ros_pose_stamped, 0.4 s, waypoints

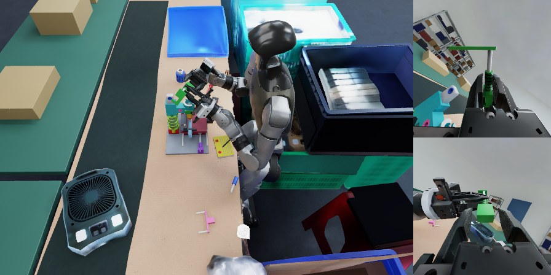R 279 -28 279, 35 85 39, 75 -51 43, 45. L 296 16 300, 77 -39 50, -61 -25 75, 13. Camera 260 737 948, -3 -61 -79, -100 5 0
right_pose: {position: {x: 0.2787, y: -0.0277, z: 0.2789}, orientation: {x: -0.372, y: -0.406, z: -0.785, w: 0.285}}
right_gripper: {position: 0.0445}
left_pose: {position: {x: 0.2959, y: 0.0159, z: 0.2998}, orientation: {x: 0.482, y: 0.143, z: 0.627, w: 0.596}}
left_gripper: {position: 0.0127}

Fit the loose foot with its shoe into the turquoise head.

right_pose: {position: {x: 0.2782, y: -0.0264, z: 0.2801}, orientation: {x: -0.368, y: -0.408, z: -0.785, w: 0.287}}
right_gripper: {position: 0.0004}
left_pose: {position: {x: 0.2953, y: 0.0161, z: 0.3001}, orientation: {x: 0.480, y: 0.143, z: 0.625, w: 0.598}}
left_gripper: {position: 0.0000}
